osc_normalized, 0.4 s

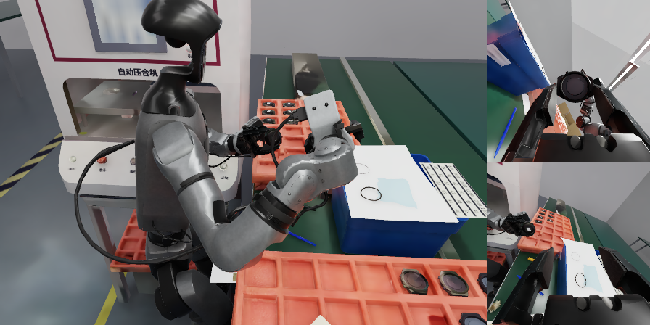R 291 -119 310, 40 89 -20, 86 -29 41, 66. L 223 80 190, 68 -61 41, -47 7 88, 51. Camera 33 -637 606, 14 82 -55, 99 -16 0

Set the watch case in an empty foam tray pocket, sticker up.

[0.075, 0.393, 0.122, 0.042, -0.285, 0.336, -0.66, 0.226, -0.042, 0.397, -0.165, -0.327, -0.308, 0.36]
